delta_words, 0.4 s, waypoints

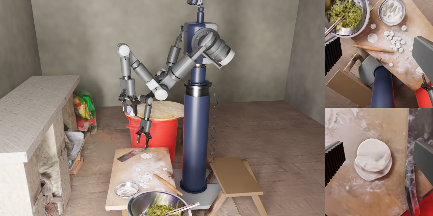R -149 980 1887, -17 97 -19, -76 0 65, 73. L -170 549 1411, 6 100 -2, -73 5 68, 74. Camera 1084, 0 34 94, 100 0 0

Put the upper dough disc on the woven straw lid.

R right 10 down 68 away 4 tipright 1 L right 0 tipaway 0
